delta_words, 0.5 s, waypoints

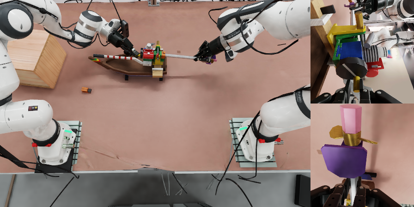R 230 888 633, -63 78 3, -1 3 -100, 17. L -104 845 625, 77 13 -62, 9 -99 -10, 20. Camera 1027, 0 93 37, 100 0 0

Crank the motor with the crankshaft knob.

R tipaway 0 close 16 L left 2 down 17 away 4 tipaway 2 cw 1 tipleft 1
